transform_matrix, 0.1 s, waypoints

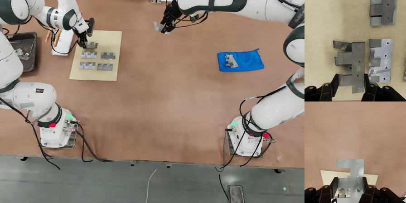R 448 -37 297, 1 42 -91, -100 -8 -4, 51. L 519 464 40, -5 1 -100, -100 -2 5, 51. Camera -285 1 1067, 37 0 -93, 4 -100 2
right matrix: 0.091 -0.996 0.007 0.448 -0.903 -0.080 0.422 -0.037 -0.420 -0.045 -0.907 0.297; gripper: 0.051
left matrix: 0.019 -0.999 -0.047 0.519 -1.000 -0.020 0.013 0.464 -0.014 0.047 -0.999 0.040; gripper: 0.051

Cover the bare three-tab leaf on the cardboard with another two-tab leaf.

right matrix: 0.040 -0.999 -0.013 0.457 -0.884 -0.041 0.465 -0.001 -0.465 -0.007 -0.885 0.299; gripper: 0.032
left matrix: 0.023 -0.999 -0.032 0.533 -1.000 -0.023 0.002 0.461 -0.003 0.032 -0.999 0.023; gripper: 0.032
